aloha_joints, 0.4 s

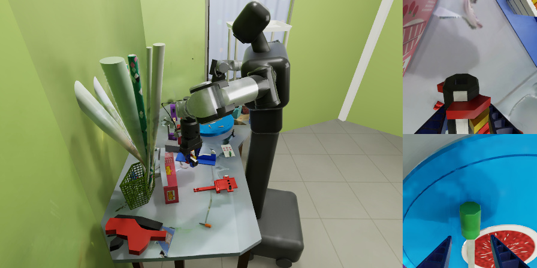R joints 3 -60 -1 -118 -67 78 58, 281 -321 101, 13 19 -97, -80 60 1, 43. L joints -79 75 -94 -119 78 62 58, 282 245 107, -1 0 -100, -58 -82 0, 42. Camera 58 1124 886, 17 -81 -57, -98 -20 0
[-1.375, 1.307, -1.639, -2.084, 1.359, 1.079, 1.008, 0.41, 0.056, -1.045, -0.014, -2.059, -1.173, 1.353, 1.009, 0.42]

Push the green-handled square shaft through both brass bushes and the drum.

[-1.375, 1.307, -1.639, -2.084, 1.359, 1.079, 1.008, 0.00, 0.044, -1.030, 0.009, -2.042, -1.153, 1.343, 1.005, 0.43]
